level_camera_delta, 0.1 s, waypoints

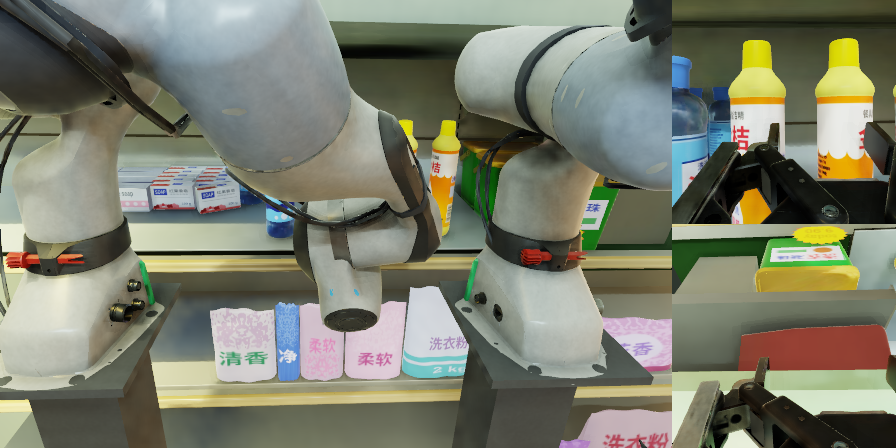R 482 -42 699, -1 86 50, -100 1 -4, 88. L 27 215 782, 1 -32 95, 100 0 -1, 68. Camera 369, 1 38 92, 100 -2 0

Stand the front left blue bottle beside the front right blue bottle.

L435481485499495500501
